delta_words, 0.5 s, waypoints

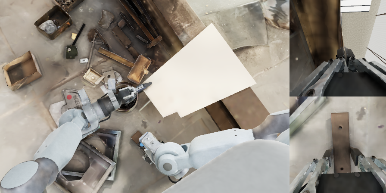R 20 1188 139, -18 96 20, 71 -1 70, 43. L 16 990 345, 88 0 47, 0 -100 0, 4. Camera 1201, 0 96 29, 100 0 0

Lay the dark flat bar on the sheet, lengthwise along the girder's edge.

R left 3 up 43 near 1 tipleft 1 close 43 L right 0 close 4
